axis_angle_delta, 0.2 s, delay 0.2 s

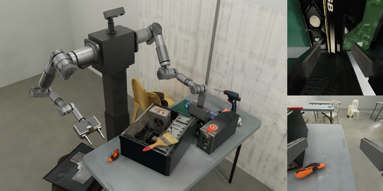R 381 -429 185, 94 -3 -33, -2 -100 1, 80. L 620 255 76, 1 -11 -99, 100 4 0, 46. Camera 1502 -1046 1374, -61 55 -56, 67 74 0

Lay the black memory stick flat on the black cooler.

right position: 0.0 0.0 0.0; rotation: -0.12 0.97 -0.22 0.1
left position: -0.1 -0.1 -2.9; rotation: 0.34 0.66 0.67 0.7; gripper: 4.6
